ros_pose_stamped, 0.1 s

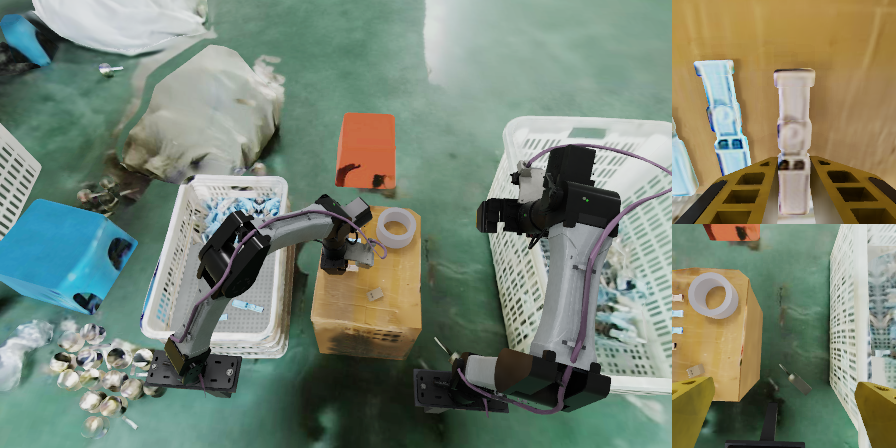R 275 -354 610, 46 0 -89, 0 -100 -1, 94. L 289 -6 326, -1 -7 -100, -100 1 1, 18. Camera -152 -22 1252, 52 2 -85, 7 -100 1
right_pose: {position: {x: 0.2750, y: -0.3539, z: 0.6100}, orientation: {x: -0.972, y: 0.003, z: -0.235, w: 0.002}}
right_gripper: {position: 0.0944}
left_pose: {position: {x: 0.2889, y: -0.0059, z: 0.3261}, orientation: {x: 0.704, y: -0.709, z: 0.020, w: 0.029}}
left_gripper: {position: 0.0181}

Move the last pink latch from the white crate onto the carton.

right_pose: {position: {x: 0.2750, y: -0.3539, z: 0.6101}, orientation: {x: -0.972, y: 0.003, z: -0.235, w: 0.002}}
left_pose: {position: {x: 0.2880, y: -0.0126, z: 0.3182}, orientation: {x: 0.707, y: -0.706, z: 0.026, w: 0.029}}
left_gripper: {position: 0.0005}
